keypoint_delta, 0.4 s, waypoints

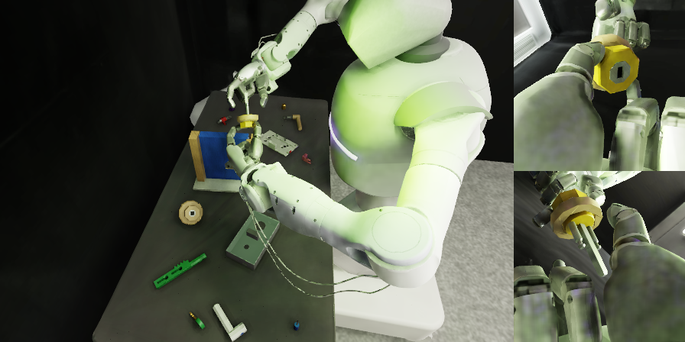R -26 488 741, 5 47 -88, 100 0 5, 72, tips -60 -48 202, -59 -133 201, -29 -73 101, -9 -76 96, 11 -84 87. L -22 519 679, 28 -23 93, -78 51 36, 42, tips -48 71 197, -48 124 197, -23 80 98, -2 81 92, 15 86 84. Camera 826, 0 72 70, 100 0 0

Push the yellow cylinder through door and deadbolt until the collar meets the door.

R500498506495499499504499499t500500500 L500500500533479484467521515t500500500i500500500m500500500
